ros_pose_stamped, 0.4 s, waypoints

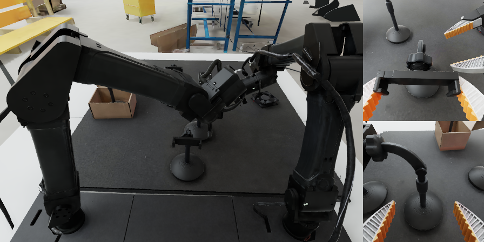R 379 -119 167, 1 86 -50, 100 -2 -2, 70. L 304 -54 197, 86 -2 -51, -4 -100 -3, 73. Camera -207 -4 561, 76 2 -65, 2 -100 0
right_pose: {position: {x: 0.3788, y: -0.1193, z: 0.1673}, orientation: {x: -0.623, y: -0.603, z: -0.352, w: 0.352}}
right_gripper: {position: 0.0702}
left_pose: {position: {x: 0.3045, y: -0.0537, z: 0.1970}, orientation: {x: -0.868, y: 0.022, z: -0.497, w: 0.002}}
left_gripper: {position: 0.0731}

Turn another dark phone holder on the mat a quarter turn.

right_pose: {position: {x: 0.3756, y: -0.0690, z: 0.1369}, orientation: {x: -0.535, y: -0.683, z: -0.301, w: 0.396}}
right_gripper: {position: 0.0563}
left_pose: {position: {x: 0.3039, y: -0.0552, z: 0.1942}, orientation: {x: -0.868, y: 0.021, z: -0.496, w: -0.001}}
left_gripper: {position: 0.0585}
